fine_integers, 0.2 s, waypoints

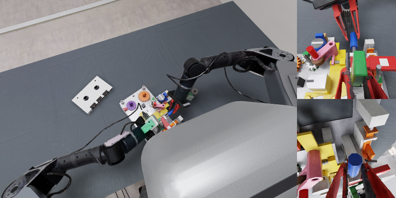R 315 -114 105, -34 42 -84, -94 -22 27, 14. L 289 -15 144, 24 -83 -50, -97 -23 -8, 14. Camera 169 76 773, 34 -15 -93, -40 -91 0
31506,-11406,10456,-22199,18929,8495,1440,28930,-1496,14412,17911,-14780,11070,1422

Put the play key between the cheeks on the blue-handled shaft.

31331,-10523,10571,-22241,18696,8605,1162,28928,-1489,14412,17924,-14768,11071,1422
